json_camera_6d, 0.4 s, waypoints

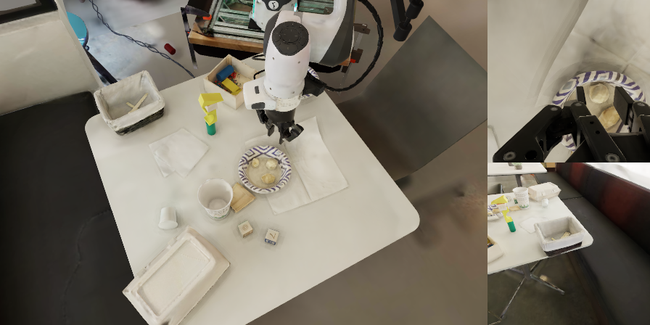R 90 -74 916, 1 46 89, 76 57 -30, 36. Camera 890, 0 -45 -89
{"arm": {"position": [0.090, -0.074, 0.916], "rotation": [0.645, -0.682, 0.345, 0.764, 0.569, -0.304], "gripper": 0.036}}

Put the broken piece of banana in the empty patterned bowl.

{"arm": {"position": [0.080, -0.025, 0.921], "rotation": [0.614, -0.703, 0.359, 0.789, 0.546, -0.281], "gripper": 0.036}}
